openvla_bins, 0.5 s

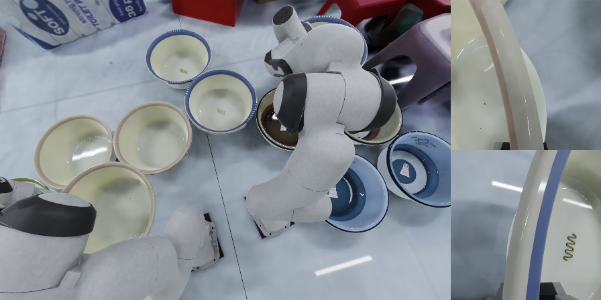R 332 -435 848, 50 7 87, 80 -42 -43, 8. L -585 192 668, 51 36 78, -83 -5 56, 9. Camera 926, 0 -28 -96

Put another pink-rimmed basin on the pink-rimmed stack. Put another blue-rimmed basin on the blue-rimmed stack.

112 127 98 128 128 128 0 133 104 104 128 128 128 0
